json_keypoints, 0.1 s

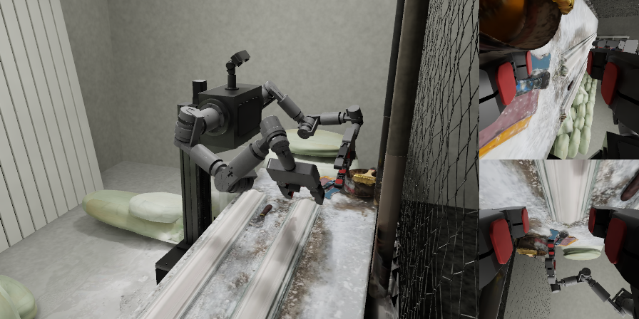R 535 -254 120, 0 71 -71, -100 0 0, 106. L 585 131 74, 1 -93 -37, -4 -38 93, 106. Base. Head 8 52. Camera 973 -1779 853, -41 85 -34, 90 43 0
{"right": {"points": [534.5, -339.2, 205.3, 597.6, -254.1, 120.7, 471.6, -254.5, 120.2]}, "left": {"points": [583.1, 241.9, 119.3, 582.0, 107.0, 132.7, 587.4, 154.3, 16.0]}, "base": [0.0, 0.0, 0.000], "head": [0.138, 0.906]}

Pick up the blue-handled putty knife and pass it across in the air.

{"right": {"points": [534.5, -339.0, 205.1, 597.5, -253.9, 120.5, 471.5, -254.4, 120.1]}, "left": {"points": [583.2, 237.4, 119.2, 582.0, 102.5, 132.6, 587.6, 149.8, 15.9]}, "base": [0.0, -0.2, 0.000], "head": [0.138, 0.905]}
